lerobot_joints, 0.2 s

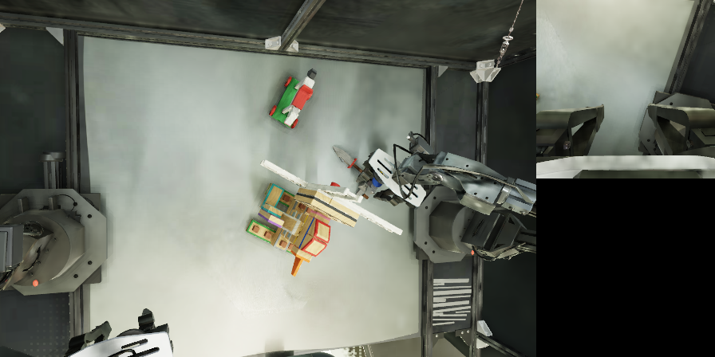R joints -33 0 44 12 52 92, 100 -228 30, -21 2 -98, 65 75 -12, 53. L joints -32 -30 35 -1 85 48, -98 297 198, -5 -1 -100, -23 97 0, 50. Camera 144 198 711, -3 -24 -97, 1 -97 24
{"right_j1.pos": -32.6, "right_j2.pos": -0.4, "right_j3.pos": 44.4, "right_j4.pos": 12.3, "right_j5.pos": 52.5, "right_j6.pos": 91.7, "right_grip.pos": 98, "left_j1.pos": -31.6, "left_j2.pos": -30.1, "left_j3.pos": 34.7, "left_j4.pos": -0.8, "left_j5.pos": 85.0, "left_j6.pos": 47.8, "left_grip.pos": 91}

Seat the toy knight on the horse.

{"right_j1.pos": -31.6, "right_j2.pos": 0.8, "right_j3.pos": 45.1, "right_j4.pos": 13.0, "right_j5.pos": 50.6, "right_j6.pos": 90.5, "right_grip.pos": 100, "left_j1.pos": -31.6, "left_j2.pos": -30.1, "left_j3.pos": 34.7, "left_j4.pos": -0.8, "left_j5.pos": 85.0, "left_j6.pos": 47.8, "left_grip.pos": 92}
